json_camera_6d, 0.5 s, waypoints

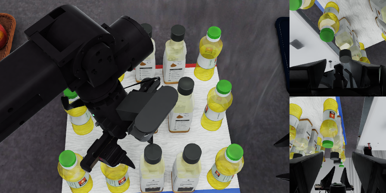R 215 99 535, -65 30 70, -12 86 -49, 50. L -10 88 559, 36 67 65, 56 -71 43, 49. Camera 760, 0 -51 -86
{"right": {"position": [0.215, 0.099, 0.535], "rotation": [0.750, 0.405, 0.523, -0.123, 0.862, -0.492], "gripper": 0.050}, "left": {"position": [-0.010, 0.088, 0.559], "rotation": [-0.749, -0.209, 0.629, 0.559, -0.708, 0.431], "gripper": 0.049}}

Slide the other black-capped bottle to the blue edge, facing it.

{"right": {"position": [0.215, 0.099, 0.535], "rotation": [0.750, 0.405, 0.523, -0.123, 0.862, -0.492], "gripper": 0.050}, "left": {"position": [-0.143, 0.097, 0.542], "rotation": [-0.910, 0.192, 0.369, 0.023, -0.862, 0.506], "gripper": 0.050}}
